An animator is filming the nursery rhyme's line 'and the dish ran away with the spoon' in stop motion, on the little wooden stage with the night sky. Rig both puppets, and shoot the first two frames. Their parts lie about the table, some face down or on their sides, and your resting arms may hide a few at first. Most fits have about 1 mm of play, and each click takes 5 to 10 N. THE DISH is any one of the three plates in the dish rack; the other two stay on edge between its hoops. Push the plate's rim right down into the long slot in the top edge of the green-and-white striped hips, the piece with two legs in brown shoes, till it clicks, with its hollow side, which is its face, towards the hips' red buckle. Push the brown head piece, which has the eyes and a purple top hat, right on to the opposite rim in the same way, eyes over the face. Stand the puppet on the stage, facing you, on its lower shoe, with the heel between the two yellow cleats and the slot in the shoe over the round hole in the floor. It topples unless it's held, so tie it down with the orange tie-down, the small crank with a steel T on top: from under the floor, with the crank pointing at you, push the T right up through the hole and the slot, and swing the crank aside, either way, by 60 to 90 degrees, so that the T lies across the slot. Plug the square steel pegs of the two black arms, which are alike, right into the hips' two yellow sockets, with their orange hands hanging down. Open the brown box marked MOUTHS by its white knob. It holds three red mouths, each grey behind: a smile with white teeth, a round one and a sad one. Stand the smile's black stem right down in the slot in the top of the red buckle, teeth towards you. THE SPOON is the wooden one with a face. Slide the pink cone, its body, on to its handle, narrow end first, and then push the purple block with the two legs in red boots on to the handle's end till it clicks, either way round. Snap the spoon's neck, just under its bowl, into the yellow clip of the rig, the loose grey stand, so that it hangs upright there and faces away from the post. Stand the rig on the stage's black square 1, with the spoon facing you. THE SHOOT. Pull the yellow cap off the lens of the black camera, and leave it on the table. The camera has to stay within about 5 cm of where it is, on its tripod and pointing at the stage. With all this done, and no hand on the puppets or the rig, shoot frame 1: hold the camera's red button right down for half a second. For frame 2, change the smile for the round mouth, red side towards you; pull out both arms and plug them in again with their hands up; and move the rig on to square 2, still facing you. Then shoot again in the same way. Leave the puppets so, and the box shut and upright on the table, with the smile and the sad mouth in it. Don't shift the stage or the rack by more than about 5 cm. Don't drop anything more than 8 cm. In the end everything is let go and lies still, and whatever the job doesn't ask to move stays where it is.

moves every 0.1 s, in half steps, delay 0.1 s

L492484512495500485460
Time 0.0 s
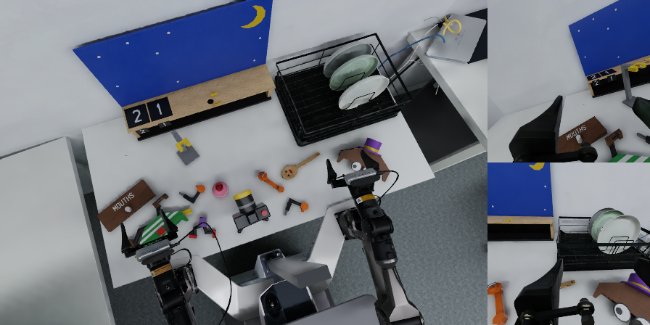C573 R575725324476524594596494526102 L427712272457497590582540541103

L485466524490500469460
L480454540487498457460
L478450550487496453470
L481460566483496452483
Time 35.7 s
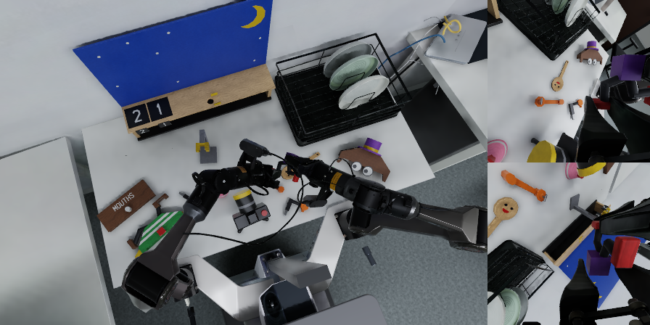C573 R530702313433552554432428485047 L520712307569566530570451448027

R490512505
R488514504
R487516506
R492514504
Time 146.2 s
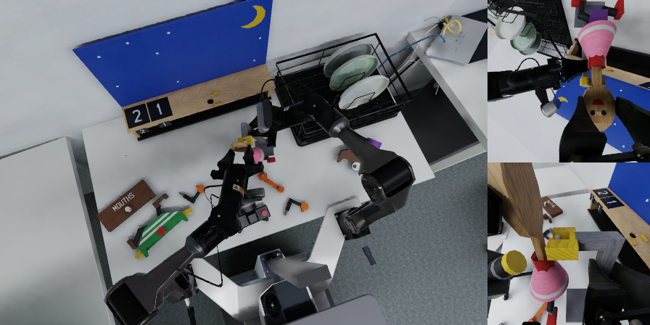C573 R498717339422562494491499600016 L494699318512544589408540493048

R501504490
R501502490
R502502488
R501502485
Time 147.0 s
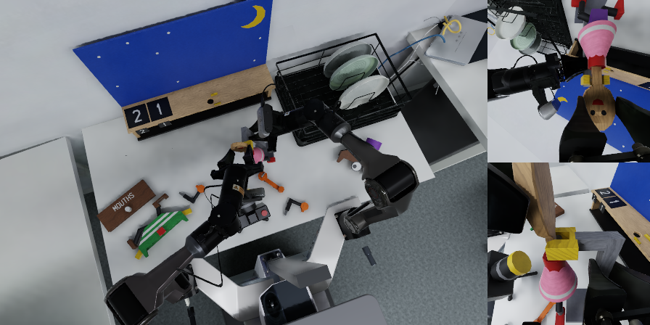C573 R499717336422562495492499600016 L494699318512544589408540493048

R502504475
R502504471
R499504466498494499490
R500504464498492499490
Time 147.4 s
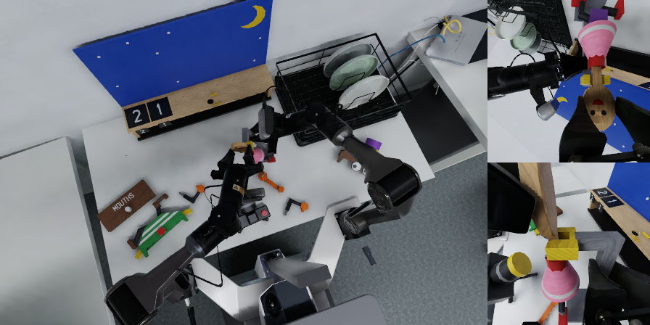C573 R499717334421562496494499600016 L494699318512544589408540493048

R500502468498494499490
R500502481
R500502483
R500502483500494500490
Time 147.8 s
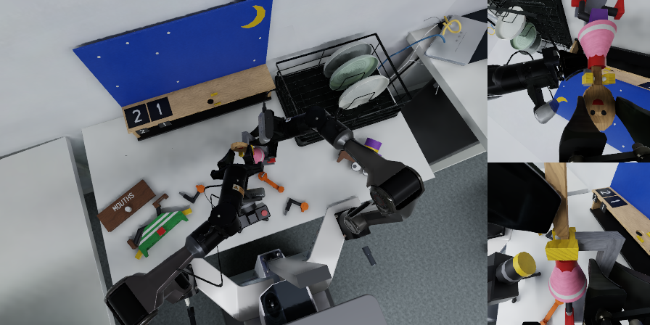C573 R499717332421562497495499600016 L494699318512544589408540493048

R500502483498494499490
R500504483498492499490
R500502483498492499490
R500502483498492499490
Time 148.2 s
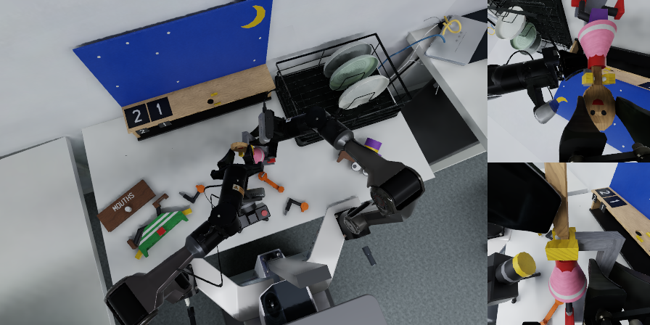C573 R500717332421562497495498600016 L494699318512544589408540493048

R500502483498494499490
R499502485498494499490
R499502485498494499490
R498502487498494499490
R498502487498494499490
R500502487
R500502489
R500502489
R499502491
R499502491
R499500491
R499500491
R499502491
R499500491
R499500491
R499502491
R499500491 L498500499500500500516
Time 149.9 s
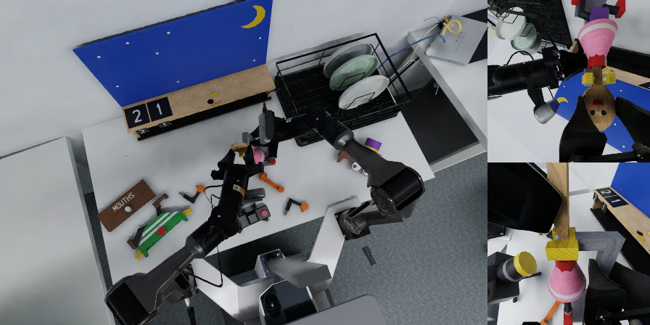C573 R500717332421562496494499600016 L495699318512544589408539493048

R499500491 L500500500500500500516
R499502491 L495488477500500500514
R502498520502508501490 L492476451
R496496571502524507490 L482474455499494491500
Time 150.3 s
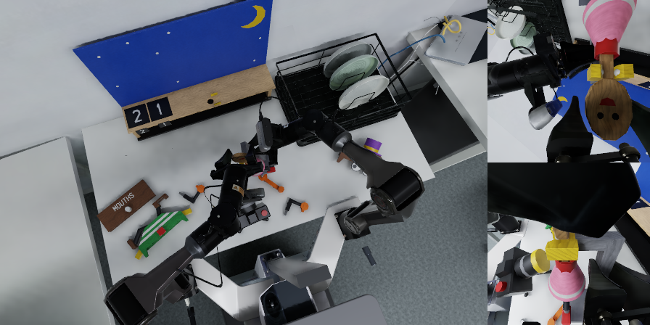C573 R499718324423562486484502599016 L494697317512543589408540493062

R490496600496532511490 L473484469497488484500
R483496615490534516490 L467496484495482479500
R485496590493526513490 L478502490495488483500
R483484585494524517490 L475504500495484479500
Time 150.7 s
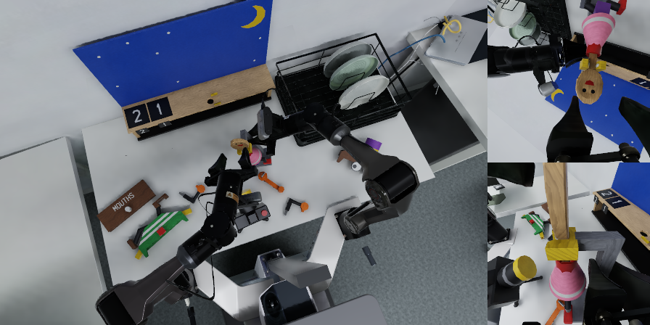C573 R497719337418557494496505600016 L490692313509542590412546487062

R480472586495524521490 L469504510494482475500
R480468586495524521490 L470504513494482475500
R476452581496524524490 L472500513495482471500
R472438573499522527490 L476496513497482467500
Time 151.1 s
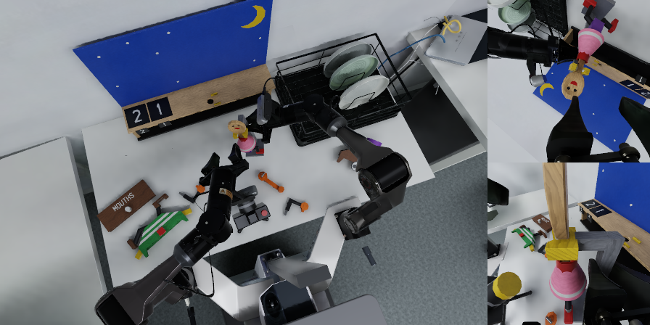C573 R494715346413549500504509600016 L483693316502543590420555476062

R474438563500520525490 L481494512499484468500
R471428545499518527490 L483492511499484466500
R468420531499518527490 L483490511500484464500
R469426523500516525490 L486492510499486466500
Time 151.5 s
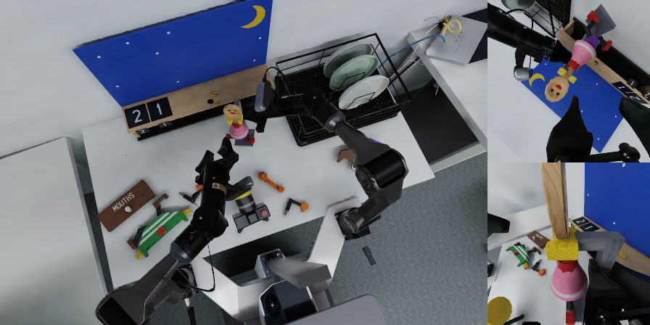C573 R489706352407537506511510599016 L478692319498543590432566468062

R465422509500512525490 L485490512501484462500
R465416496500510525490 L483488513500482458500
R477432498502508520490 L483484513500480451500
R488450504502508513490 L483484513501480449500
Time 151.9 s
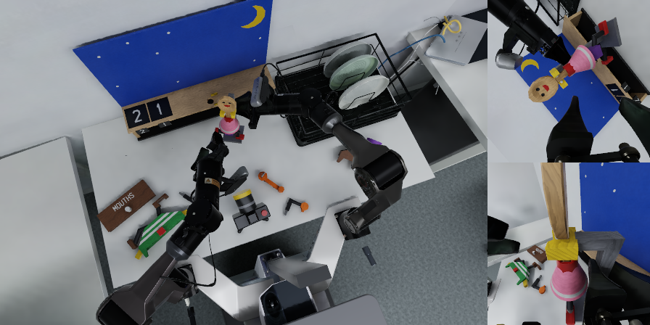C573 R483697351404527509513512598016 L473690321495543590451578461062

R496470511501508509490 L488484511501482448500
R500478517501508504490 L490484511501482448500
R501480515501508504490 L494482511501482448500
R502480513501506504490 L497478509503482448500
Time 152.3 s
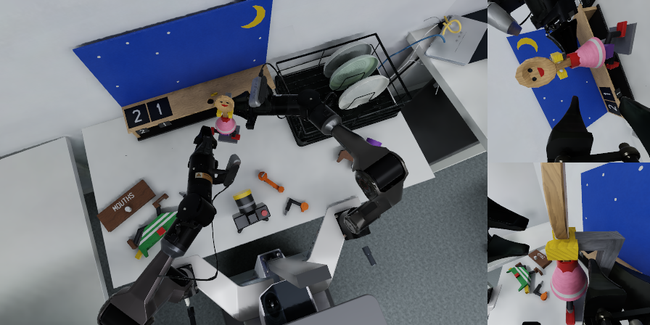C573 R483695350404526510513512598016 L469687323494543590477587457062

R500482511501506504490 L499480508504484446500
R502486507 L501480509502484446500
R501490504 L505480510502486446500
R501496503 L509478510502486446500
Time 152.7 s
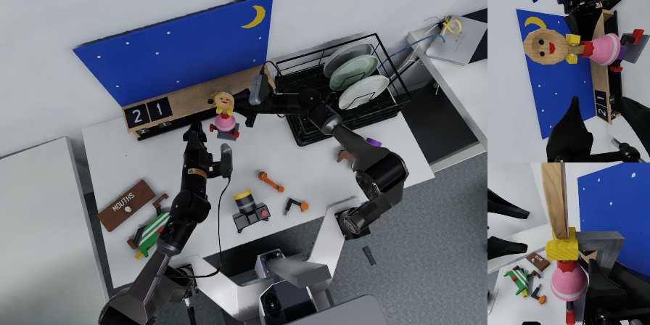C573 R483693352404524512515512598016 L466683325495543590505590458062

L511480510502488446500
L514480509502488446500
L516478510503488444500
L520478509503490444500
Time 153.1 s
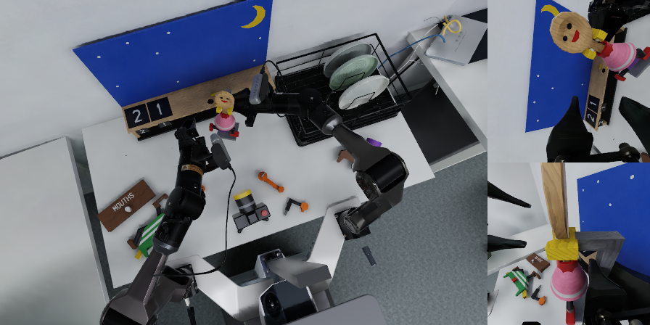C573 R483693352404524512516512598016 L466680326497542590533586461062

L522478510503490444500
L524478510503490444500
L528478510503490444500
L528478510501490443500
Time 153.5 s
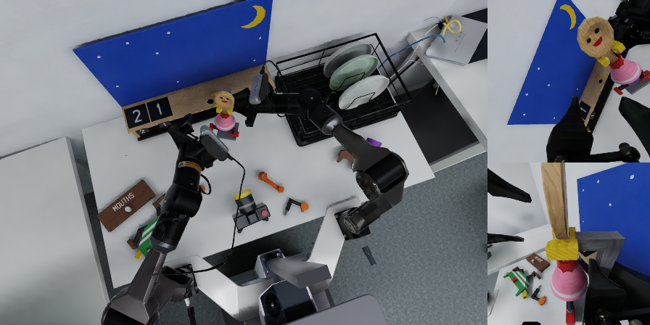C573 R483693352404524512516512598016 L467677327500542591555576465062

L530478511501492443500
L532480511501492443500
L537484511498492444500
L538486511496492444500
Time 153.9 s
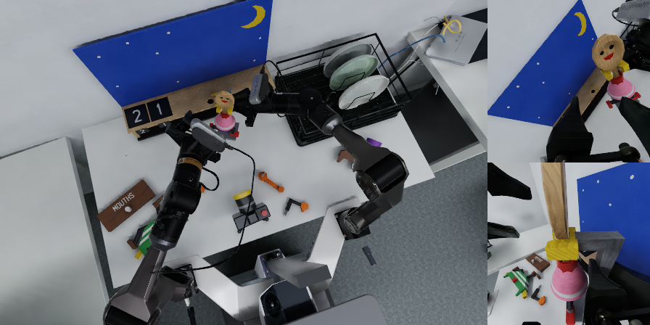C573 R483693352404524512516512598016 L469674329505541591576558470062

L542490513496492444500
L542496513494490445500
L546502514491490446500
L549506513490490450500
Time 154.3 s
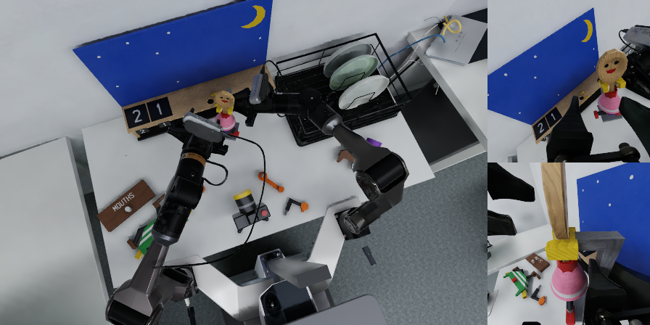C573 R483693352404524513516512598016 L474672331509541591592531477062

L542510508492494461500
L534514506492494470500
L530514504493496476500
L528514505495496479500
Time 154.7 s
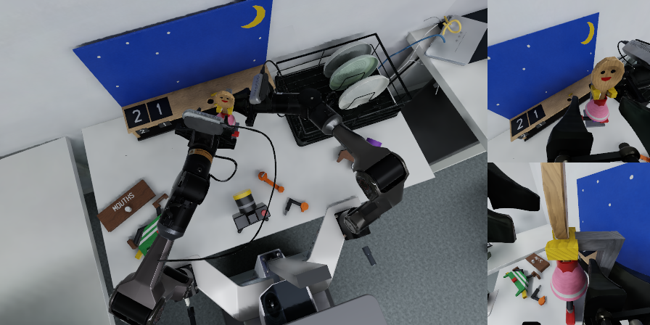C573 R483693352404524513516512598016 L478674333511543590597513481062

L528512505495496483500
L526512505495496483500
L526512505495496483500
L520508503496498488500
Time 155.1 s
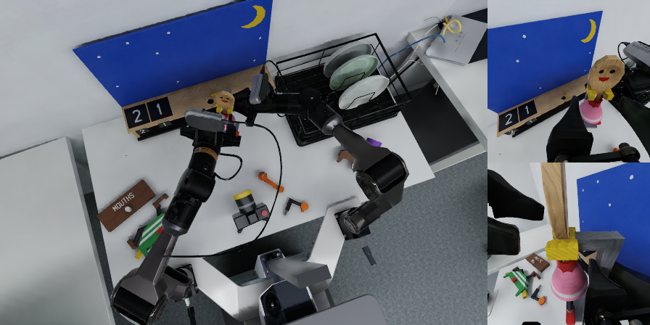C573 R483693352404524513516512598016 L480676334512544589599505485062

L517504500498500493500
L515502499
L513500498
L513500498
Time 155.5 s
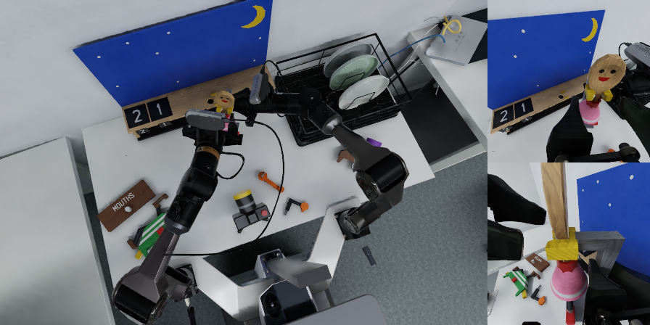C573 R483693352404524513516512598016 L481677334511545589599502486062

L513500498
L511500498
L507500498
L504500499
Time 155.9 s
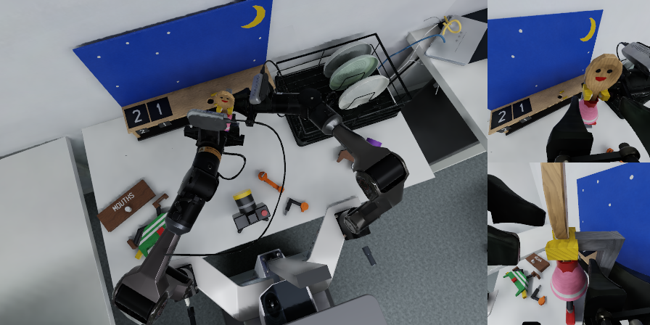C573 R483693352404524513516512598016 L482677334512545589599502485062

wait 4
L504508514
L506512525
L507512528
L505508527
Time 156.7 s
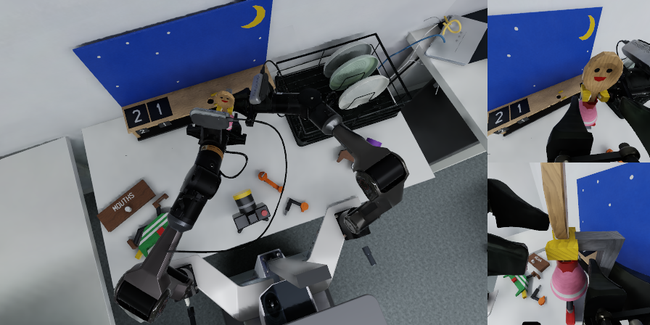C573 R483693352404524513516512598016 L483679336513546588599502485062

L500504523
L498502523
L497502520
L497500516
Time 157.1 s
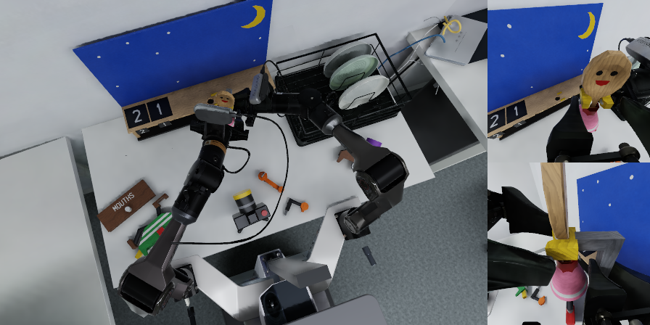C573 R483693352404524513516512598016 L485681340513546588599502484062

L497500516
L497500516
L497498516
L496496511
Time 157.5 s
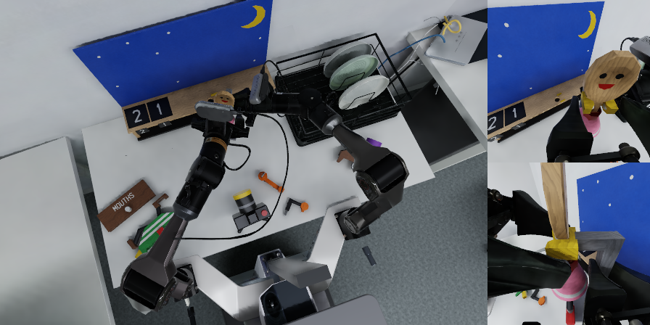C573 R483693352404524513516512598016 L485682341513546588599502484062

L495496507
L494494504
L494494504
L495494502
L497496503
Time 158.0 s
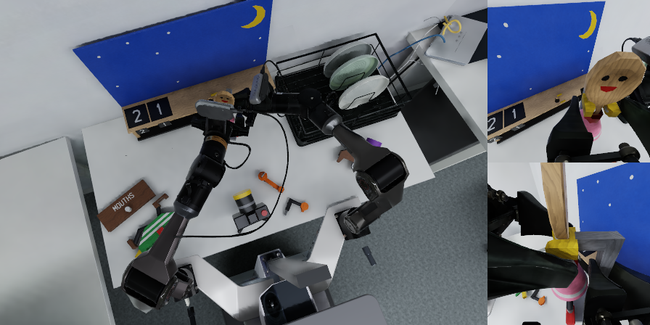C573 R483693352404524513516512598016 L485682342513546588599502485062

L497496503
L497496501
hold
hold
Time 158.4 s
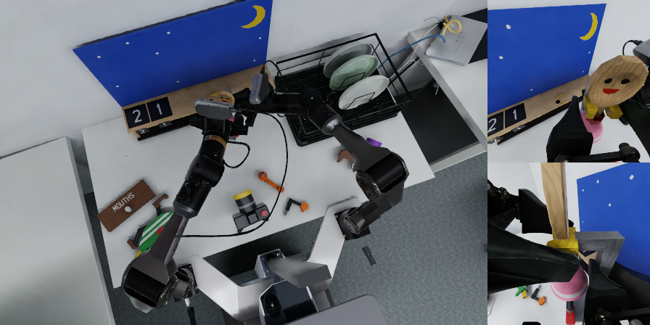C573 R483693352404524513516512598016 L484681343513545588599502485062

hold
L500500500500502500460
L500500500500502500460
L500500500500500500460
